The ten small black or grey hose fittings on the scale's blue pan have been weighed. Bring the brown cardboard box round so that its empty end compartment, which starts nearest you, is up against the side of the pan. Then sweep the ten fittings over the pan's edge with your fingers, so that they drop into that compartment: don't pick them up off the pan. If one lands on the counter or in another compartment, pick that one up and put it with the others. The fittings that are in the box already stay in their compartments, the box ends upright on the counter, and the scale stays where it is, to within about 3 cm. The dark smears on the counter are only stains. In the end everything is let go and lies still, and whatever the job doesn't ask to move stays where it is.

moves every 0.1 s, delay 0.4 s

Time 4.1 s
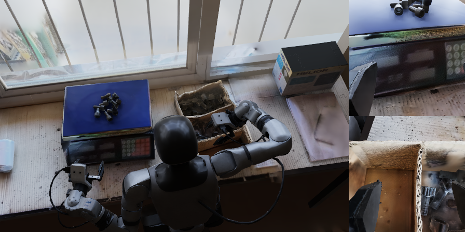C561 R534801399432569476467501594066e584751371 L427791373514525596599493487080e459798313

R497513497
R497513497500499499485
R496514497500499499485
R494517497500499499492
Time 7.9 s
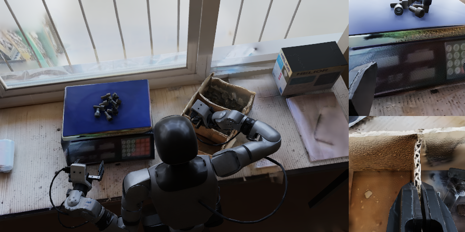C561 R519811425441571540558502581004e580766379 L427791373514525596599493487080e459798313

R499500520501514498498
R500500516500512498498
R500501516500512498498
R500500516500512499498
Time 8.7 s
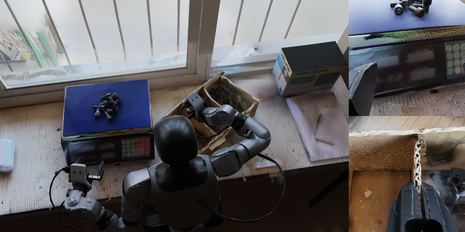C561 R516811435454571554577502563004e573772386 L427791373514525596599493487080e459798313

R498500518500513499498
R500500516501512499498
R499500516501512499498
R498500516501512499498
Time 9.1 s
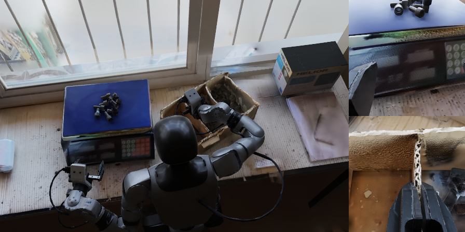C561 R514811441462571559585502552004e568774389 L427791373514525596599493487080e459798313

R498500518500513499498
R498500516500512499498
R498500516500512499498e480507506
R497500516500513499498e478507506
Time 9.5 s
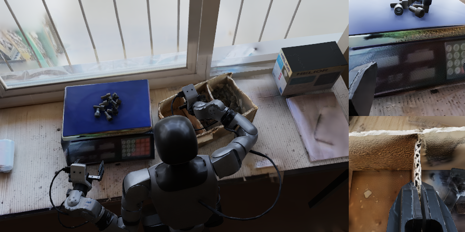C561 R513811446470571564591502541004e563776392 L427791373514525596599493487080e459798313

R495500515500512499498
R499500515501512498498
R497500511501508499498
R494500507501505499498
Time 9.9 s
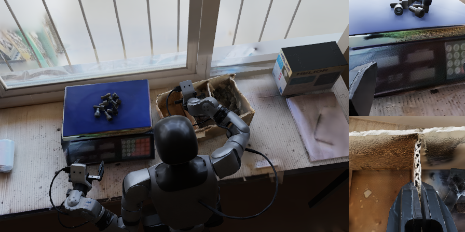C561 R511811451479572567596502528004e556778394 L427791373514525596599493487080e459798313

R491500503501503499498
R490500501
R488500499
R488500498
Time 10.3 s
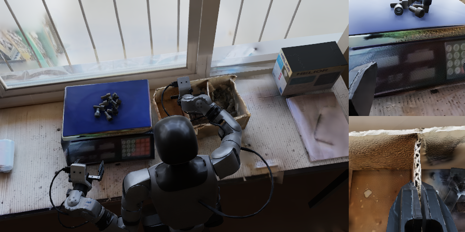C561 R510811455486572568598502518004e550779396 L427791373514525596599493487080e459798313

R487500497
R487500497
R487499497
R488499497
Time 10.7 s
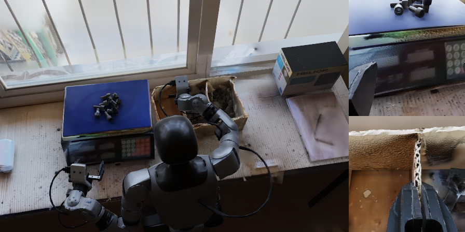C561 R508811455489572569599501514004e548779397 L427791373514525596599493487080e459798313

R489499497
R488499497
R487499497
R487499497
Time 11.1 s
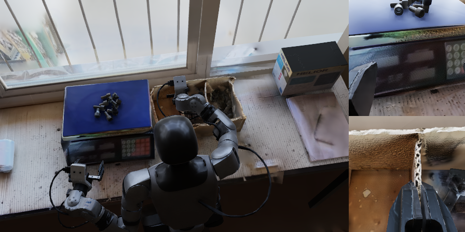C561 R507811456491572569599500513003e546779397 L427791373514525596599493487080e459798313

R487499497
R486499497
R486499496501497500498
R486499496501497500498
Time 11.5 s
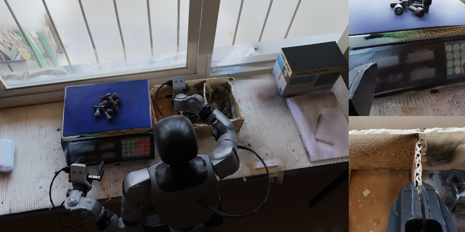C561 R505811456491571569599500513003e545779397 L427791373514525596599493487080e459798313

R486499496501497500498
R486499496500497500498
R487499496500496500498
R488499496500496501498
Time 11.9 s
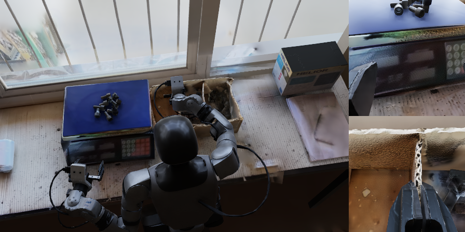C561 R504811456492571570599499512003e544779397 L427791373514525596599493487080e459798313

R488499496500496501498
R488499496500496501498
R488499496500496501498
R488499496500496501498
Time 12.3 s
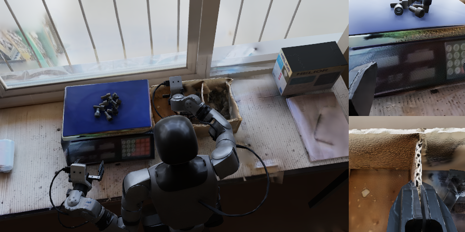C561 R503811456493571570599498512003e542779397 L427791373514525596599493487080e459798313

R488499496500496501498
R488499496501496501498
R488499496501496502538
R488499496501496502538
R490498497501497501527
R498495501501499500507
R499496502
R499496501
R501498502
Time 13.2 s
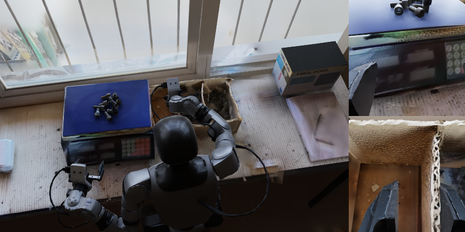C561 R500812454488572568599501516039e542779397 L427791373514525596599493487080e459798313

R502478497507499501500
R503456493513496503500
R514448490515494506512
R528451491515493506512
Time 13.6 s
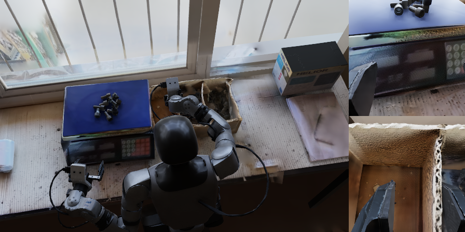C561 R499812454488572569599501517040e543779397 L427791373514525596599493487080e459798313

R539458493514493505516
R537458492514492506511
R541459493514493507515
R541460493514492507510
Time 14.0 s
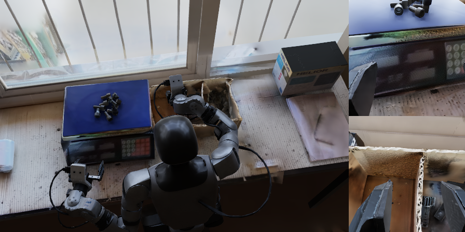C561 R506797452483559579598500521051e552778395 L427791373514525596599493487080e459798313

R542458494515492507515
R544454496516493507510
R527465499512495505506
R512477502508498503500
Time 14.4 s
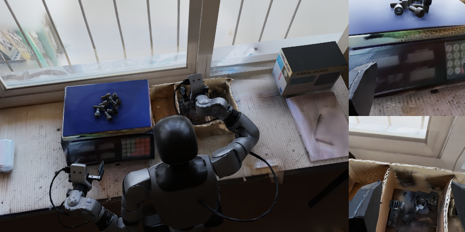C561 R522785450474545585596500529070e569774387 L427791373514525596599493487080e459798313

R502488503504500503500e499504499
R505495503
R505498503
R506499503
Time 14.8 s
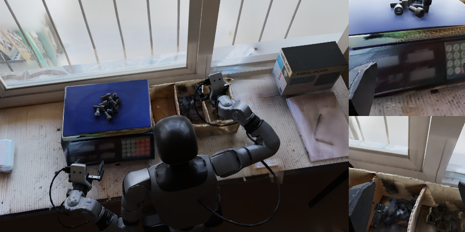C561 R532775448465533588593502537079e580769378 L427791373514525596599493487080e459798313

R505500502
R504500501
R502501501
hold
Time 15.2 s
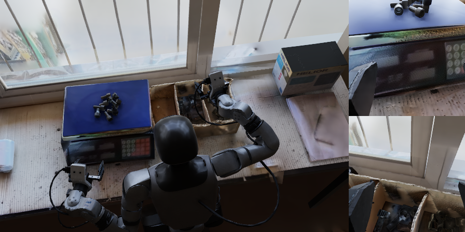C561 R532774448465531588593502536079e580770378 L427791373514525596599493487080e459798313

hold
hold
hold
L500499502e499500501
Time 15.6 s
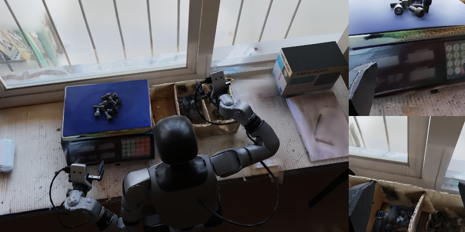C561 R533774449466531589594502535079e580770377 L427791373514525596599493487080e459798313

L500497509503502500500e495500503
L501493519506505499500e490500505
L503489529509508499500e484499509
L505486537511509497500e480498512
L507483543513510496500e478497514
L509481548513510494500e475495517
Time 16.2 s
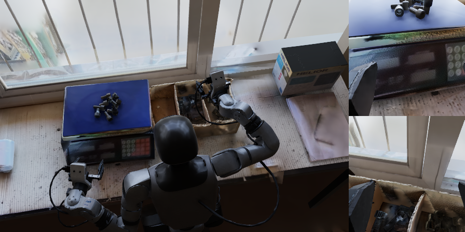C561 R533774449466531589594502535079e580770378 L427790376516523596599494485080e457798314

L510481550512509491500e473493519
L509482551510507489500e473490521
L508486551507504487500e473487521
L504490549503501487500e474484522
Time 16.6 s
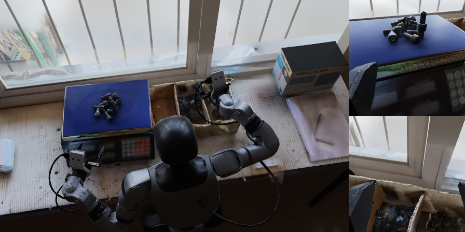C561 R533774449466531589594502535079e580770378 L429785390527509596596494474080e449797319

L500496547499497486500e476482522
L493500544496494487500e477480521
L486507539493490488500e480479519
L479512533491486490500e483479517
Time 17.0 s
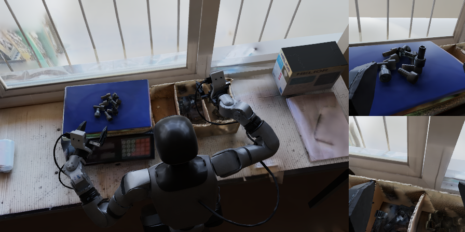C561 R533774449466531589594502535079e580770378 L431780408533497595593484467080e440793326

L473513527490483492500e486479515
L469513520490482494500e488480513
L466510514491482496500e490482511
L468509509493484497500e493485508
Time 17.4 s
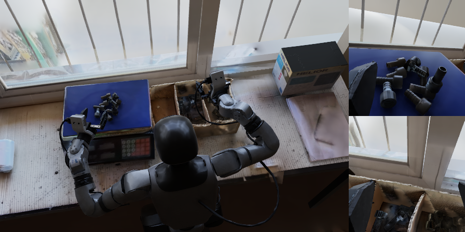C561 R533774449466531589594502535079e580770378 L428783422523503597593470479080e432786333

L473503505495487499500e495488506
L480498503498491500500e496491504
L489493502501495500500e498495503
L493489503503498501500
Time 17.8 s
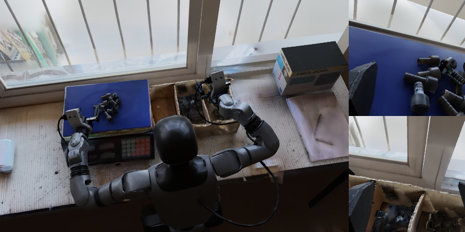C561 R533774449466531589594502535079e580770378 L418789428503516599593464503080e429780337

L496488503503499501500
L496488502503499501500
L497487502503499501500
L496487502503499502500
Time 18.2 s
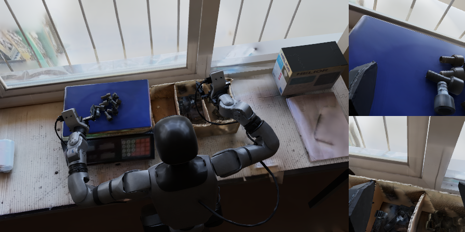C561 R533774449466531589594502535079e580770378 L414792428497521598592464511080e428778338

L497489502503500501500
L498492502
L499496501
hold
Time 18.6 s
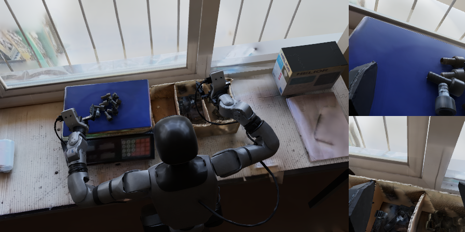C561 R533774449466531589594502535079e580770378 L414791428496520598593464511080e428777338

hold
hold
hold
L501511499
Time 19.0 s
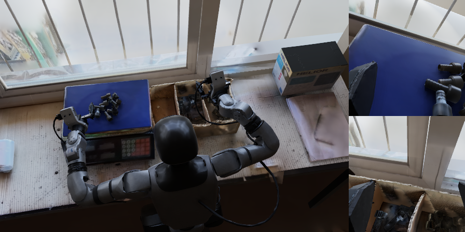C561 R533774449466531589594502535079e580770378 L413789428496518598593464510080e428777338

L503521499
L505524499
L507523499
L509517500
L512515500
L520511501499502500500
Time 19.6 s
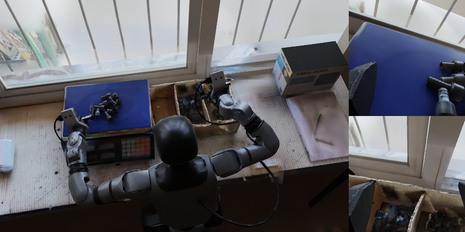C561 R533774449466531589594502535079e580770378 L414793428496517598593464510080e428779338

L527507502
L532505503499503500500
L533505502
L533505502499503500500
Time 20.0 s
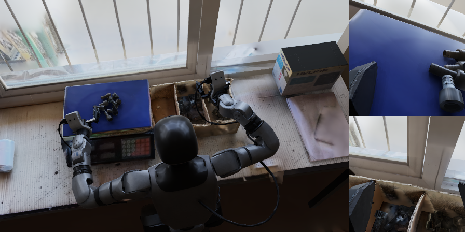C561 R533774449466531589594502535079e580770378 L417797429496517598593464510080e430782338

L533504502
L534505502499503499500
L535504502499503499500
L535504502499504500500
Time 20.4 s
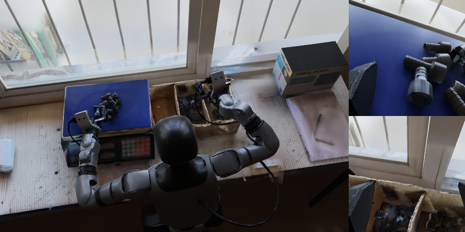C561 R533774449466531589594502535079e580770378 L427797430498517598593465508080e431784338

L535504502499504500500
L535504502499503500500
L536504502499503499500
L536504502499504500500
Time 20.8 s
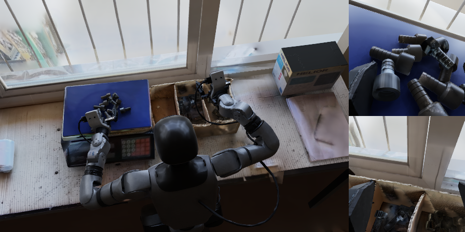C561 R533774449466531589594502535079e580770378 L436797431499517599593465507080e433787338

L536504502499504500500
L535504502499503500500
L536504502499503500500
L537504501499504500500
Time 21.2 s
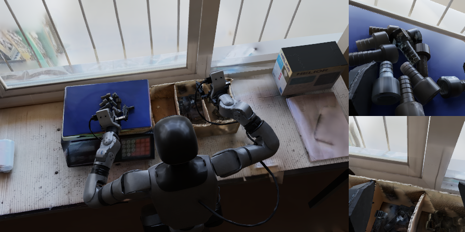C561 R533774449466531589594502535079e580770378 L446797432501517599593465505080e435790341

L538504501499505500500
L537504502499505500500
L537504502499504500500
L537503502499504500500
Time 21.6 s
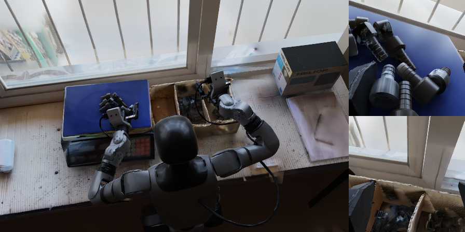C561 R533774449466531589594502535079e580770378 L456797433502517599594465504080e438793344

L538503501499505500500
L538504501499505500500
L538503501499505500500
L537503502499504500500
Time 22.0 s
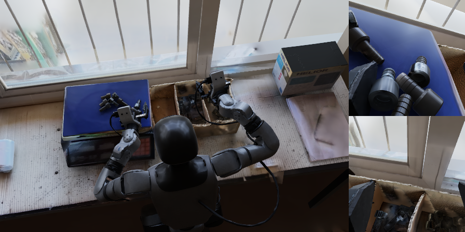C561 R533774449466531589594502535079e580770378 L466797434505517598594465502080e442796348

L537504502499505501500
L537502502499504501500
L537501501499504501500
L537497500499503500500
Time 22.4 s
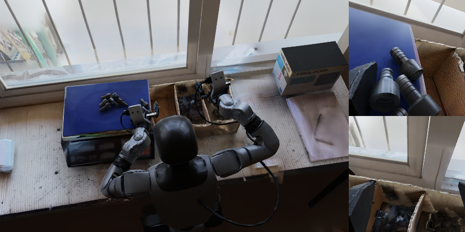C561 R533774449466531589594502535079e580770378 L476797436508517598594465499080e447798353

L534495500500503500500
L526495499
L522482498
L523466498
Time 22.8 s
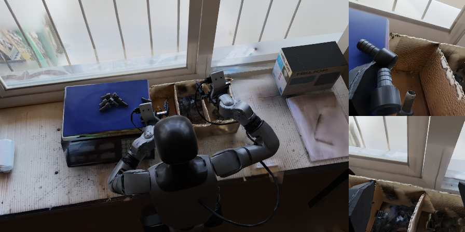C561 R533774449466531589594502535079e580770378 L486797437509518598594465498080e452799358

L522471497500504500500
L514487496499503500500
L510499496
L510498497
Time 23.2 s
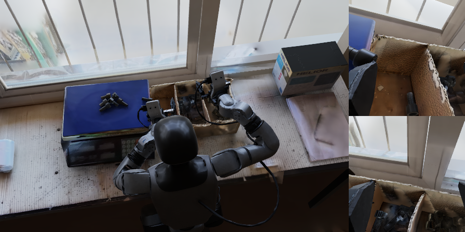C561 R533774449466531589594502535079e580770378 L492790438509517598594466497080e456799362

L510497497501503499500
L510497497501503499500
L509497497501503499500
L506498498
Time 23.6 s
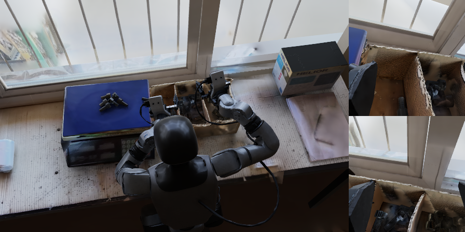C561 R533774449466531589594502535079e580770378 L493788438509519598594467498080e457798365

L504499499
L502500499
hold
hold
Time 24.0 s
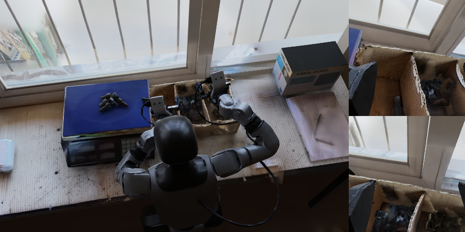C561 R533774449466531589594502535079e580770378 L495787437511518598594466496080e458798366

hold
hold
L485498499500503500500
L471496499500506500500
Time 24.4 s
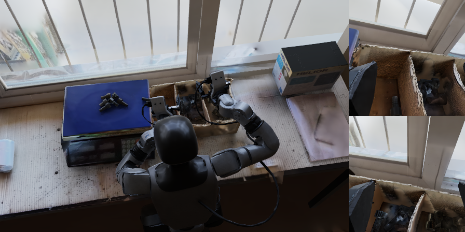C561 R533774449466531589594502535079e580770378 L496787437512518598594465495080e456797365

L460494498499508500500
L474495498499507499500
L474494498500506498500
L469495499500506498500
L457495499500505499500
L471496500500504499500
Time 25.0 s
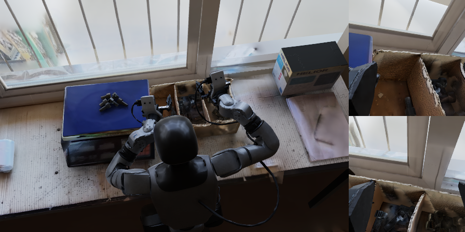C561 R533774449466531589594502535079e580770378 L485786437519518596594467488080e447794361

L469497501
L464498502500499499500
L453500502499497499500
L466498502500497499500
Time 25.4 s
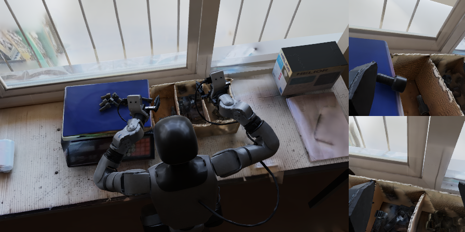C561 R533774449466531589594502535079e580770378 L474784436527518595592466481080e439790356

L464497502500497499500
L461498502
L451499502500496500500
L464498501500496499500
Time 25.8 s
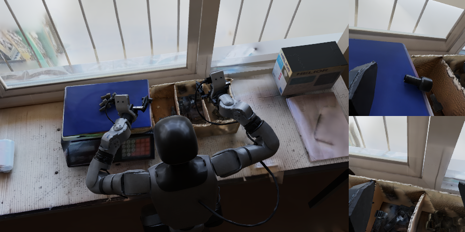C561 R533774449466531589594502535079e580770378 L464785436527518595592465481080e434787352

L463498501501497499500
L459497501501497499500
L450498501500496500500
L462497501500496500500
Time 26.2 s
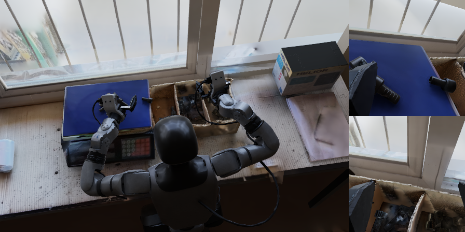C561 R533774449466531589594502535079e580770378 L453785437526519595592465482080e431783349

L461499501501496501500
L459500501501497501500
L453500501501496501500
L466511500501497501500
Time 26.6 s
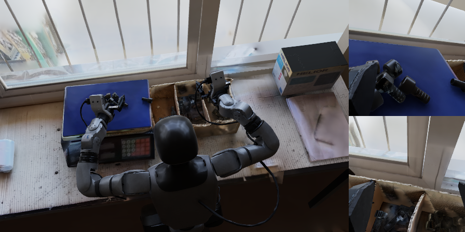C561 R533774449466531589594502535079e580770378 L441786437525519595591463483080e430781348

L479524499
L490523499
L494519499
L497513499
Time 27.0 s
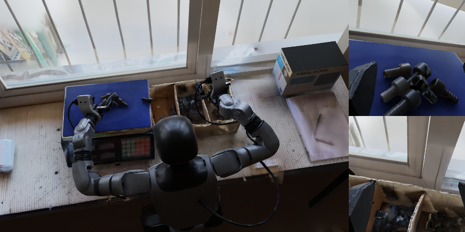C561 R533774449466531589594502535080e580770378 L430788438524519595592463484080e429780348

L499511500
L506508500
L512504500
L521504499499500500500
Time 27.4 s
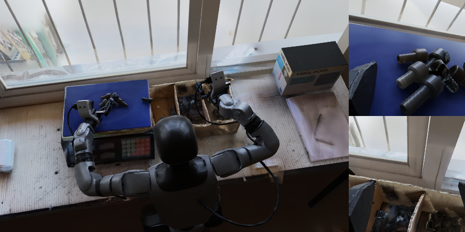C561 R533774449466531589594502535080e580770378 L431796438524518595592464484080e431783349

L525504499498502499500
L525504499
L526504500498502499500
L527504500
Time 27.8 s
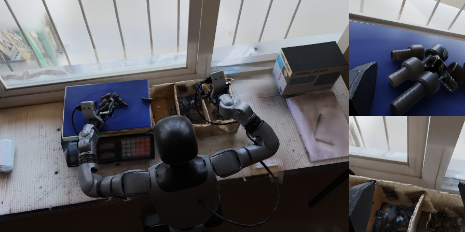C561 R533774449466531589594502535080e580770378 L435797439523516596592465484080e432785348

L526505499498502500500
L527505499
L526504499498501501500
L526504500
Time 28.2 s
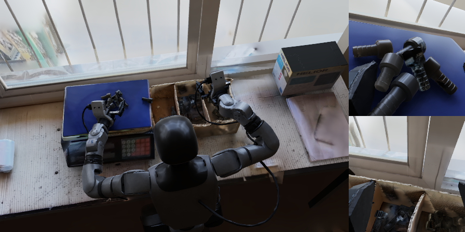C561 R533774449466531589594502535080e580770378 L445797439526516595592464481080e434787348

L527505500498502501500
L527505500
L527504501
L527504501
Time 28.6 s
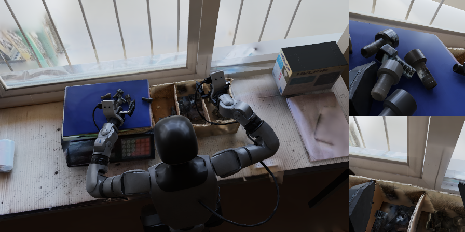C561 R533774449466531589594502535080e580770378 L455797439527516595591464480080e436790350

L527504501
L526504500
L527504500
L527504501
